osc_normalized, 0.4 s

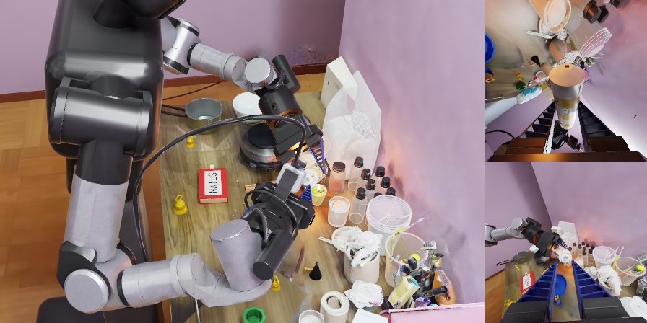R 340 -168 284, 54 82 -17, 80 -57 -19, 31. L 406 -55 192, 29 -87 -39, 81 2 58, 40. Camera 104 -983 1110, 11 73 -67, 99 -14 0

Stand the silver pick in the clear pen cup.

[0.026, 0.047, -0.041, 0.000, 0.000, 0.000, 0.41, 0.000, 0.000, 0.000, 0.000, 0.000, 0.000, 1.00]
